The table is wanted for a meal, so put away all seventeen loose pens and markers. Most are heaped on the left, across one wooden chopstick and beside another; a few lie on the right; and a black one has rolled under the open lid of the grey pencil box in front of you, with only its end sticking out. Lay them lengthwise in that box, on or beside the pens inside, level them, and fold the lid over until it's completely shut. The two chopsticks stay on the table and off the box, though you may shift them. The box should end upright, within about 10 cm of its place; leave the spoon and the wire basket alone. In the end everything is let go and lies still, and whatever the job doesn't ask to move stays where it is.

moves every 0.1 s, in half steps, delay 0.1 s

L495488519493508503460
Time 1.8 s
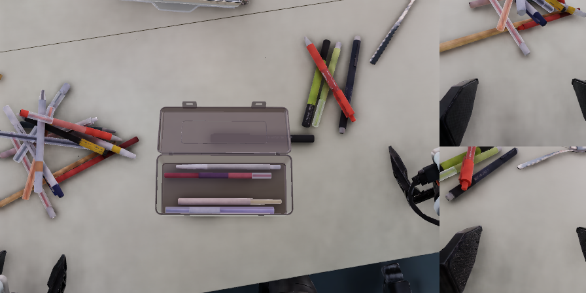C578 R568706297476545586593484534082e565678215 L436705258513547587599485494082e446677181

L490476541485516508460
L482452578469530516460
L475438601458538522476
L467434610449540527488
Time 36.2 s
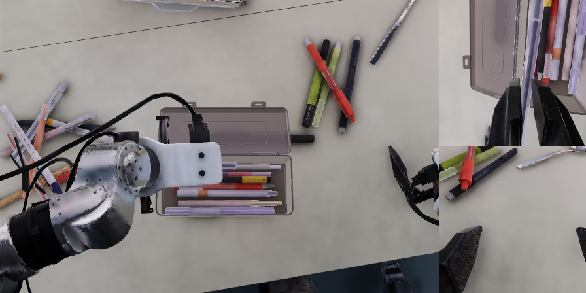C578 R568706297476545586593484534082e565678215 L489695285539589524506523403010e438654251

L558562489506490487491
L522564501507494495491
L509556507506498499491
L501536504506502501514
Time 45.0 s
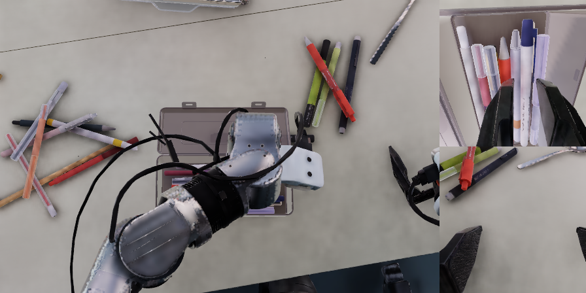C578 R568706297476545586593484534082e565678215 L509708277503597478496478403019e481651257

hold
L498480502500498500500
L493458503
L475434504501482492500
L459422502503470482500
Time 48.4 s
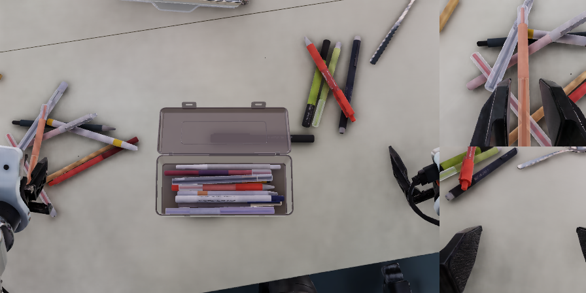C578 R568706297476545586593484534082e565678215 L434708291511564576599502485025e431678215

L500508498
L500504498498502500476
L500500498498502500476
L500500498498500500489
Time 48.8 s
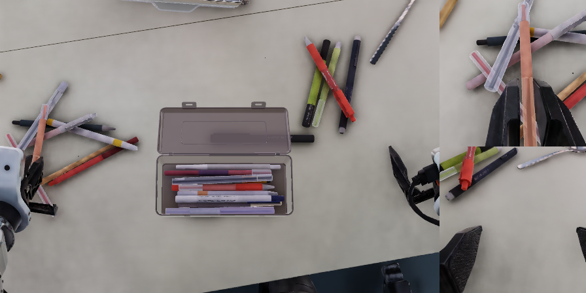C578 R568706297476545586593484534082e565678215 L434708291511564576599501484010e431678215

L498502500498500502491
L498474500498500502491
L498450500500500500491
L500424498
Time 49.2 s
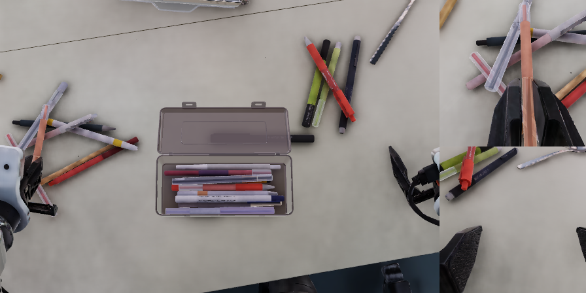C578 R568706297476545586593484534082e565678215 L434706291512565576599501484010e431678215

L500416498
L500446498
L499480496
L497498495
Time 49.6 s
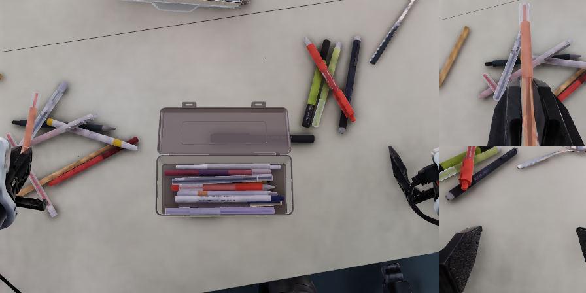C578 R568706297476545586593484534082e565678215 L434694291512563576599501483010e429675218

L496498499
hold
hold
hold
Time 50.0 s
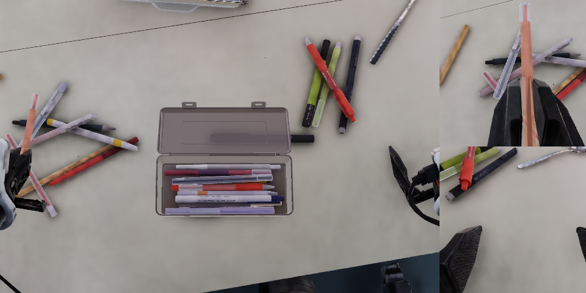C578 R568706297476545586593484534082e565678215 L434694291512564576599501484010e428674218

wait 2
L514500498498508502492
L529500494498518502492
L569502486496542501492
L602500481496562501492
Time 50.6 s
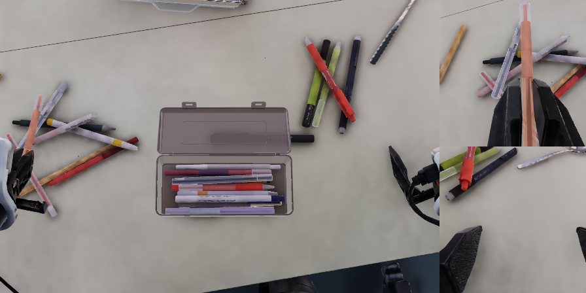C578 R568706297476545586593484534082e565678215 L438694290518565574597502474010e427672219

L635500474496582501492
L654502469496594501492
L661506464493598503492
L660510462493600505492
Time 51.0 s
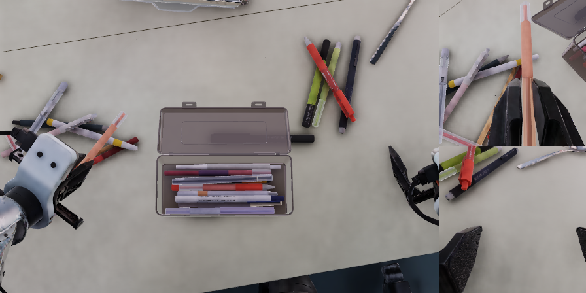C578 R568706297476545586593484534082e565678215 L463693287552567553570503429010e426668225

L654512459493598507492
L648516458493594509492
L621538464495578509492
L596558470495564509492
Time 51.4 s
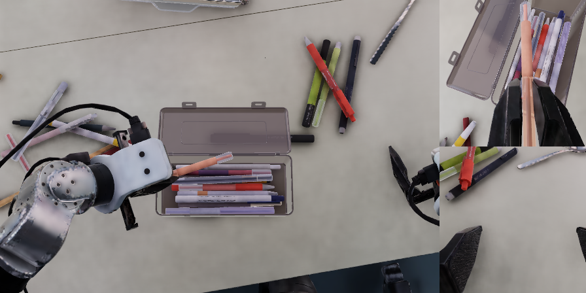C578 R568706297476545586593484534082e565678215 L490693281570570516520503402010e431665238

L555568482497540506492
L529562492501524504492
L510542500502510500514
L508522499502506500511
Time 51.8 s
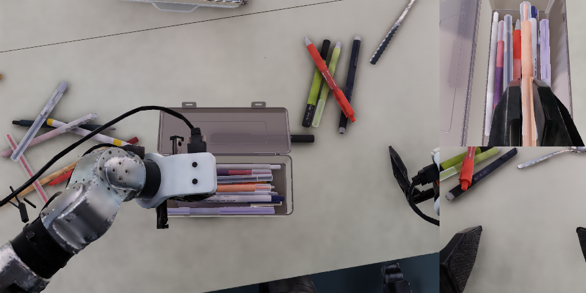C578 R568706297476545586593484534082e565678215 L496703279569572502503501400011e437667243

L506506501502502498507
L506500499
L506498499
L506498499
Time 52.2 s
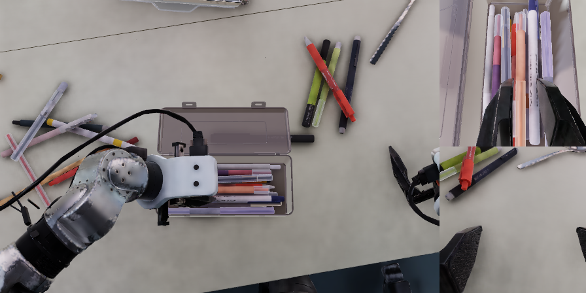C578 R568706297476545586593484534082e565678215 L496706278569572502501501400020e438668243

L506496501
L506496501
L504498501
hold
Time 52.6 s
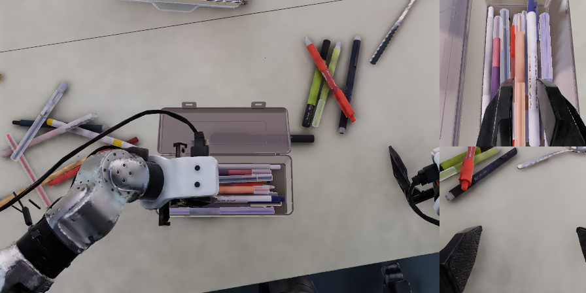C578 R568706297476545586593484534082e565678215 L497706278569572501501501400020e438668243

hold
hold
L498482502
L495464503498498500500
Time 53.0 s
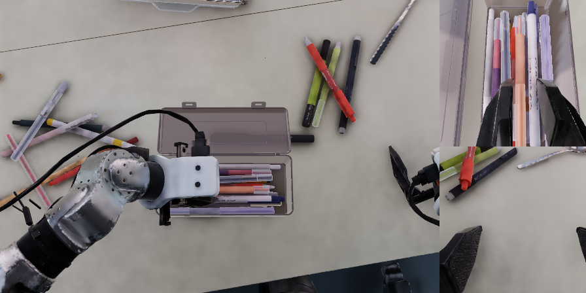C578 R568706297476545586593484534082e565678215 L497705278570572502501502400020e438668243

L471446516497482504500
L449438527497468506500
L410456549497442510507
L385478565496426512507
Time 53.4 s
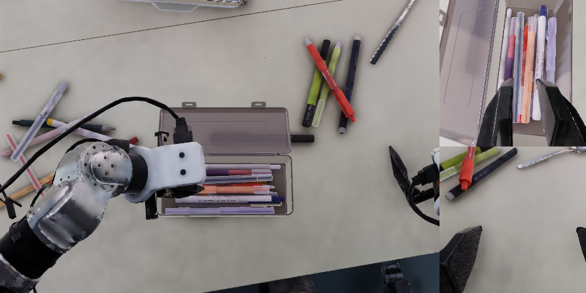C578 R568706297476545586593484534082e565678215 L489696283565574513518502402022e434664243

L363492578494414513500
L354498583490410515500
L345500586488404514500
L341500585486404512500
